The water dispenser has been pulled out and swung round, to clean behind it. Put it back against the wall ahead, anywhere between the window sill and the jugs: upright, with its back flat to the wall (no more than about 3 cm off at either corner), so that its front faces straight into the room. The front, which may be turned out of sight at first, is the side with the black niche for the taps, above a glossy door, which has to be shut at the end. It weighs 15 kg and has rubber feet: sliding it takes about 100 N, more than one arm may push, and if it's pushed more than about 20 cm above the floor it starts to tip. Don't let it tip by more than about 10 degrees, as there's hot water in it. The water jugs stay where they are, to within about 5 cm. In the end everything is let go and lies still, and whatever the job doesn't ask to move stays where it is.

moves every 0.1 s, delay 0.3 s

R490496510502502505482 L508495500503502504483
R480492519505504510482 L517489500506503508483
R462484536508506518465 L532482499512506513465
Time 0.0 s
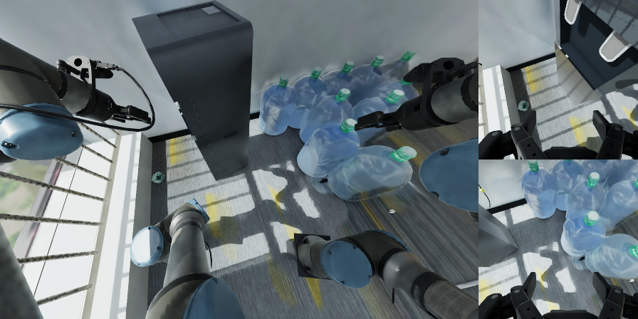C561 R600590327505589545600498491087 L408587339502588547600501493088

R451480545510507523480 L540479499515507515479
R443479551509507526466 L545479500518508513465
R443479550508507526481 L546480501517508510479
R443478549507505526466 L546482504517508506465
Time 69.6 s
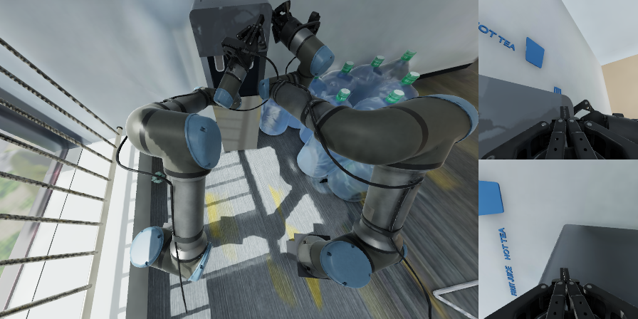C561 R527550446451481585500598522000 L517547422549444567580498440000

R498499498
R498500498
R498500498
R502499498
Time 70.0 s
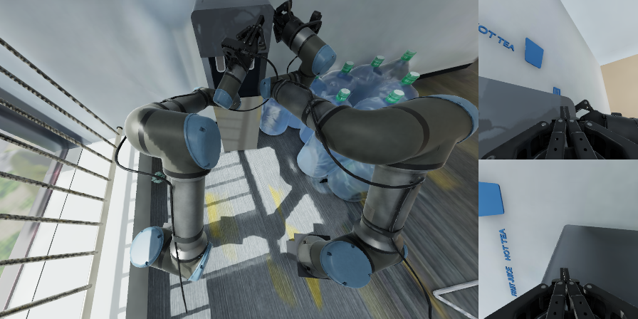C561 R528549446451481585500598522000 L517547421549444567580499440000

R503500498
R503500499
R502500500
hold
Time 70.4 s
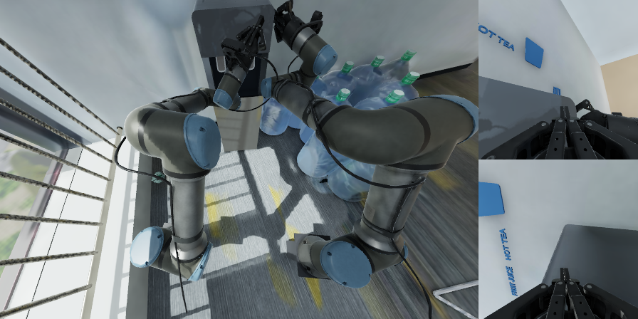C561 R528549446450481584500598522000 L517547421549444567580499440000

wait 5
R503500500 L501501498
R506501500 L502501495
R504502499 L504502497
R500503498501499500500 L505503500500499500500
R498504497501498500500 L507504502500498501500
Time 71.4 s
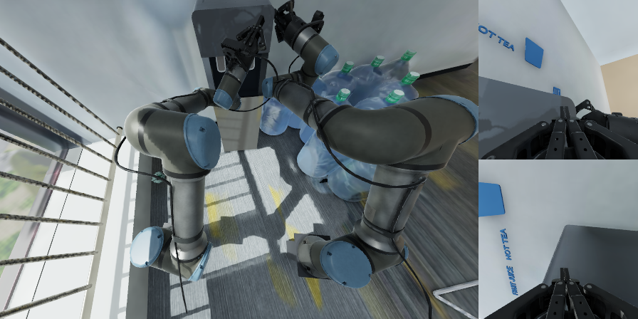C561 R530549446450481584499598522000 L517547421549444567580499440000

R498505497 L508506502
R499507498500498501500 L508506502
R499508498 L508507502500499501500
R499506499 L505506502
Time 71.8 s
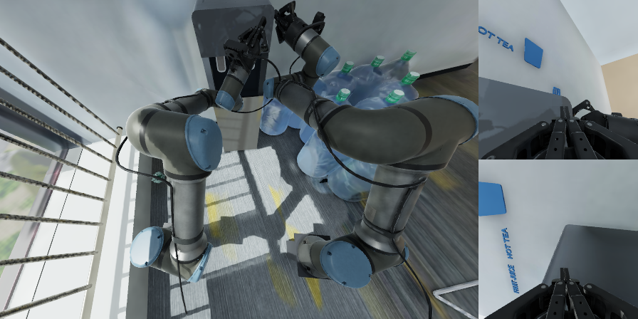C561 R530550445449480583499597523000 L519548420548444567581499441000

R500504500 L503504502
L500502502
L500502502
L500502502
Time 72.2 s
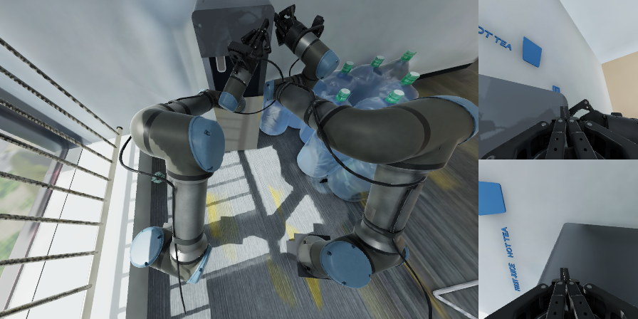C561 R530552444447479582498597523000 L521549420548444568582500442000

L500502502
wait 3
R499500500
R498500500 L500500502
R497500500 L500500502
R496500500 L500500502
R496500500 L500500502
R497500499 L500500502
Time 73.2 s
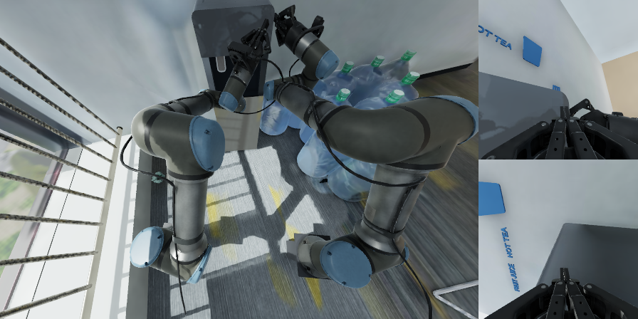C561 R530552444448479583498597523000 L521550421548444568582500442000

R497499499 L500500503
R497499499 L500500503
R497498499 L500500502
R500500500 L500500500
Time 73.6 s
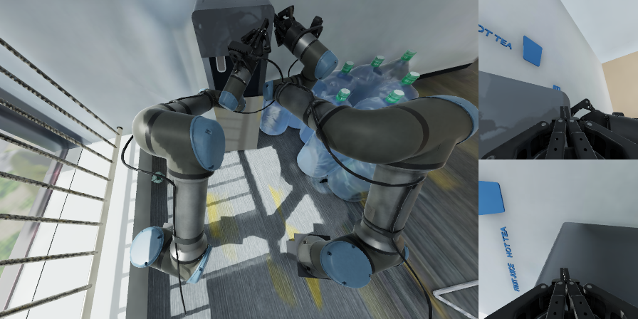C561 R529552444448479583498597523000 L521550422548444568582500442000

hold
L500500499
L500499498
L500499497
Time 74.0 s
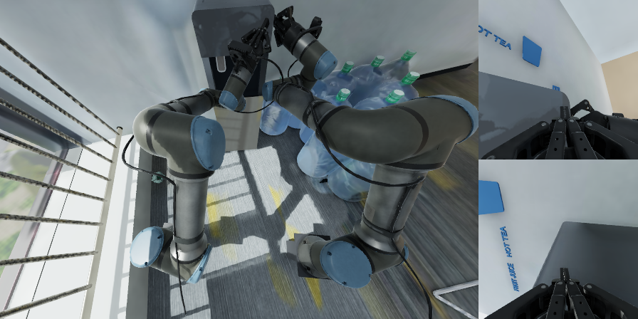C561 R528553444448479583498597523000 L522549422548444567581500442000

L500498497
L500498498
R498499500 L500498498
R497499500 L500498498
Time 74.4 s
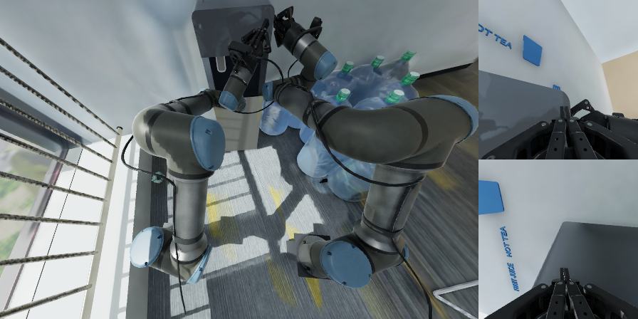C561 R529553444447479583498597523000 L522550422548445568582500442000

R497500500 L500498498
R497500500
R496501499
R496500499
R495501499
R500500500
